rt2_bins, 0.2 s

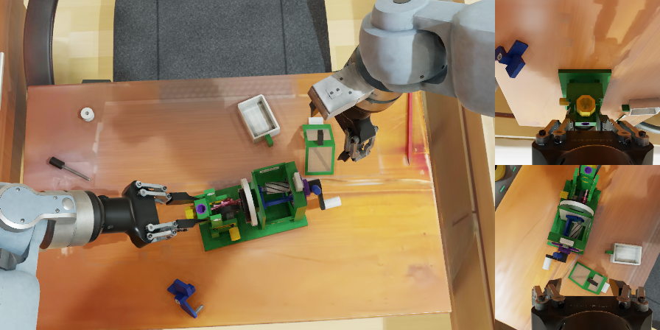R 445 -135 156, 2 17 -99, 88 46 9, 72. L 362 58 84, 15 -79 -60, 98 19 0, 30. Camera 102 -2 1099, 31 -2 -95, -5 -100 0

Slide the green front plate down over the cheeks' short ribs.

0 128 128 128 128 128 128 78 128 128 125 128 128 128 207
